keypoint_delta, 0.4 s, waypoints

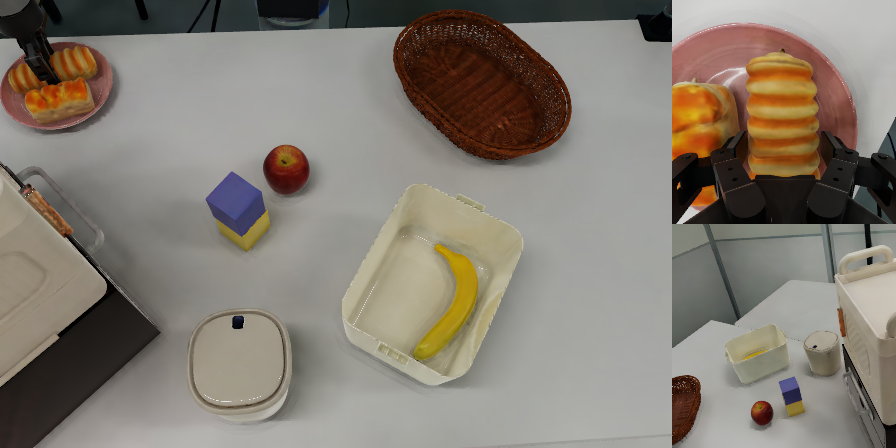R -503 821 701, 1 100 0, -36 0 93, 65. Camera 862, 2 90 43, 100 -2 0

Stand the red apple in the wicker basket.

R502451498500499496497499505
